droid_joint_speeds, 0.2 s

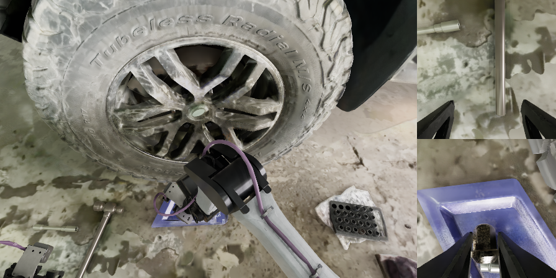R joints 40 166 76 30 -13 -19, 328 91 66, 24 49 -84, 89 -46 -1, 24. L joints 79 142 39 12 27 90, 118 438 136, 44 -10 -89, -20 -98 1, 66. Camera 45 -3 872, 59 -1 -81, -1 -100 1

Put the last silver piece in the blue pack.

[0.00, 0.22, 0.20, -0.01, 0.01, 0.03, 1.00, 0.00, 0.00, 0.00, 0.00, 0.00, 0.00, 0.26]
